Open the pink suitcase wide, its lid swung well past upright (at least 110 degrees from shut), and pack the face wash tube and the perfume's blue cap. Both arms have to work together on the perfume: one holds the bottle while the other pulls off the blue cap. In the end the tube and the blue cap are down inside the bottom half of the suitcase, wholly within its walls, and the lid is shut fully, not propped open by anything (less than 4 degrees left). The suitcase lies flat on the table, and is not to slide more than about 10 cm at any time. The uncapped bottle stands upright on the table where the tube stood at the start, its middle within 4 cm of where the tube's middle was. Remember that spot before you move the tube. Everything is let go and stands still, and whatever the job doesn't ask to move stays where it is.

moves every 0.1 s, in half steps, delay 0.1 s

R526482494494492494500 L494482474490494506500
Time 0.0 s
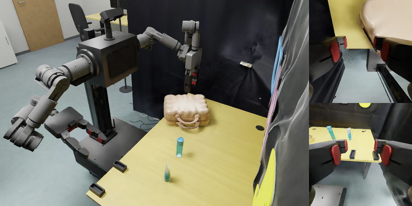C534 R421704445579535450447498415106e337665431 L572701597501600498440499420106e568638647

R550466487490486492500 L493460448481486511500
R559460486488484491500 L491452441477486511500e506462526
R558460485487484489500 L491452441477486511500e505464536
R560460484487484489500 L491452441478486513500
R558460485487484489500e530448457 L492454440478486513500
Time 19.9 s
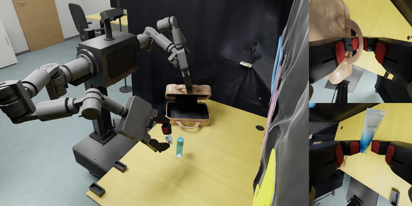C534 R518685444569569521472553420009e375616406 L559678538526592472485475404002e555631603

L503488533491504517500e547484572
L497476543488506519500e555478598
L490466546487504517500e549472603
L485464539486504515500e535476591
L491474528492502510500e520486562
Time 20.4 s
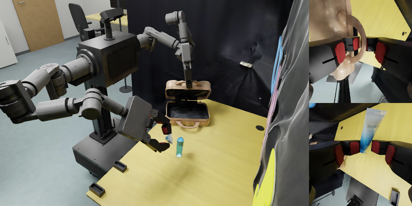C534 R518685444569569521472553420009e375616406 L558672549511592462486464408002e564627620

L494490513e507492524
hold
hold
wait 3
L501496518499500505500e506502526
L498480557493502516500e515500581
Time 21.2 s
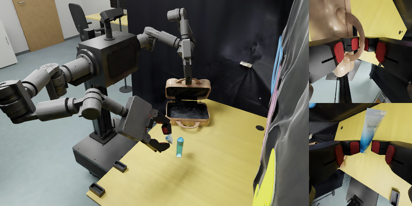C534 R518685444569569521472553420009e375616406 L557670551508591460487461409002e567625630

L492464581488502519500e517496620
L489468569489500513500e507494600
L496486533495500507500e501498546
L501496506
hold
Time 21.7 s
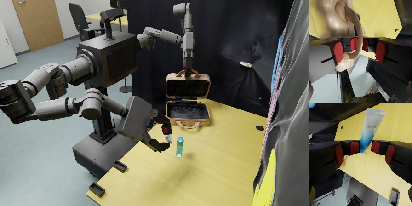C534 R518685444569569521472553420009e375616406 L557665565499589454491454412002e569624647

hold
hold
hold
L501500513e501498513
L503498545502498503500e499494549
L503494577501498506500e494490589
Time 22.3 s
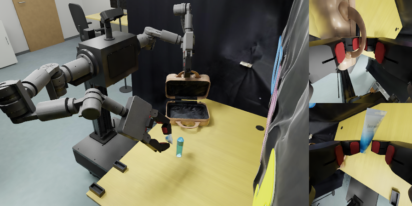C534 R518685444569569521472553420009e375616406 L556665568498589454491454411002e568624652

L499488593500498507500e486488610
L494486585498498508500e480488600
L492490558e482492568
L496494521e492494526
L500498504
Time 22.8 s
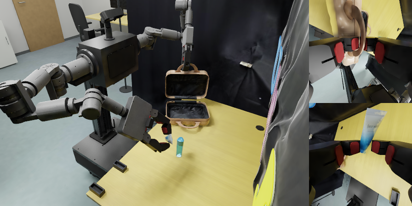C534 R518685444569569521472553420009e375616406 L556662586494589454495454411002e566621671

hold
hold
hold
hold
L503506517502498499500e494496517
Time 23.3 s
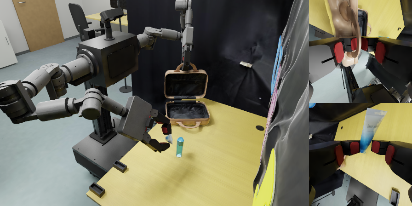C534 R518685444569569521472553420009e375616406 L556662586494589454494454411002e564620675

L507516559509498499500e479488556
L507524600514496501500e459474593
L501526620515496503500e444468609
L493520611513496502500e439466598
L491510572510496501500e456476560
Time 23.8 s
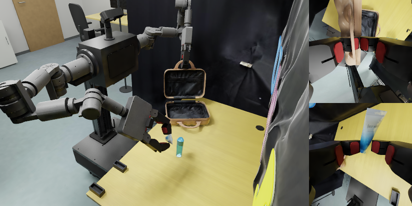C534 R518685444569569521472553420009e375616406 L556667609494593464497463407002e557616690

L498502529e481486523
L499502505
L500500500
hold
hold
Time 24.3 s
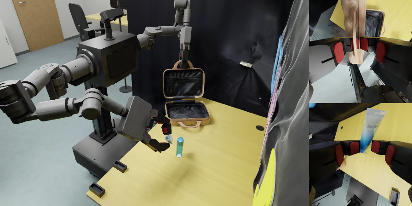C534 R518685444569569521472553420009e375616406 L555668613494594466499466406002e551612697

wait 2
L501504506e493496508
L501514522504502500500e477484528
L502526543510504501500e456464544
L502536559511504503500e435452559
L501542569509502504500e419448564
L500548579509498504500e407444559
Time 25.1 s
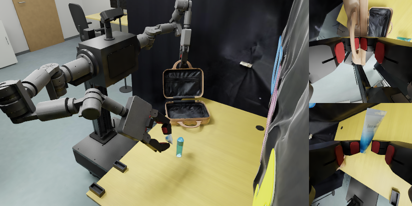C534 R518685444569569521472553420009e375616406 L555676625492596473496472404002e540604706

L498546580506496503500e404446549
L498538568502496503500e410450536
L497532558502494503500e430460523
L497518534e459478513
L499506514e482492506
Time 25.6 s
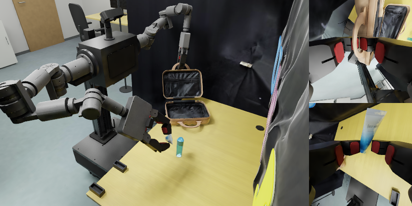C534 R518685444569569521472553420009e375616406 L554685641489596476500475403002e522593716

hold
hold
hold
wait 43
R502502511504502502497 L501504502500500500496
R504502523508504502497 L500508504
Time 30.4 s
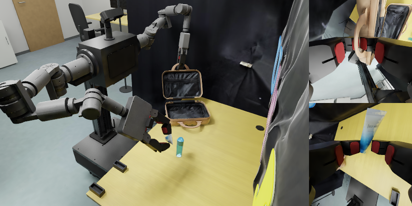C534 R518685444569569521470553421009e375616406 L554685641490596475499475403002e519591716

R507502528508504502497 L500508507
R506502526509504504497 L501508509e475468494
R505502525508504502497 L501506509e474462492
R505502525508504502497 L498508508501498502514
R506502526508504502497 L498508508500498500505
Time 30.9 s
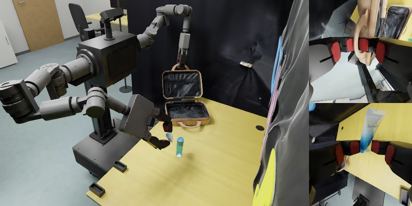C534 R520685450568569523466559427009e378616406 L555687643490596475500475403002e515587715

R506502526509504504497 L501508509
R506502526509504504497 L501508509e488476491
R505502525508504502497 L500506507e488474488
R505502525508504502497 L498508508
R506502526509504504497 L500508507
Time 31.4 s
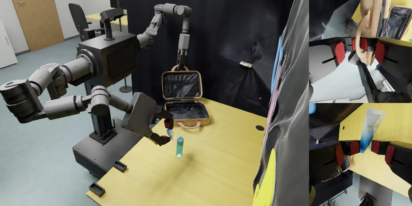C534 R521686456568569526462563433009e381616406 L555688645490596475501475403002e512583715

R505504529509504504497 L501510509
R505504529509504504497 L501510509
R505502525506504503497 L500506507e497484490
R505502525506504503497 L501506506e497482490
R505502525509504504497 L500508507
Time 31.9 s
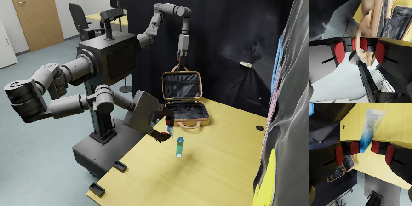C534 R523687464566569529456567440009e386616407 L555691647490596475501474403002e510581714

R506502526509504504497 L500508507
R506502526509504504497 L500508507501500502500
R505502525506504503497 L501508506e502488492
R505502525506504503497 L500508507e497486490
R506502526509504504497 L500508507
